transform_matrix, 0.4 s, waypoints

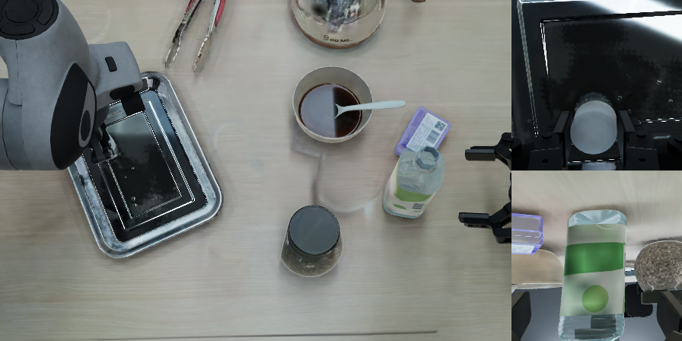R 382 -320 87, 18 89 -42, -97 22 4, 85. L 477 190 29, 0 -1 -100, -93 -37 0, 31. Camera 113 -34 893, 34 0 -94, -1 -100 0
right matrix: -0.132 -0.974 0.185 0.382 -0.405 0.223 0.887 -0.320 -0.905 0.042 -0.424 0.087; gripper: 0.085
left matrix: 0.366 -0.930 0.003 0.477 -0.930 -0.366 -0.006 0.190 0.006 0.000 -1.000 0.029; gripper: 0.031

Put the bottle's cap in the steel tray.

right matrix: -0.143 -0.972 0.188 0.382 -0.439 0.233 0.868 -0.318 -0.887 0.041 -0.460 0.101
left matrix: 0.375 -0.927 -0.001 0.477 -0.927 -0.375 -0.002 0.190 0.001 0.001 -1.000 0.029; gripper: 0.070
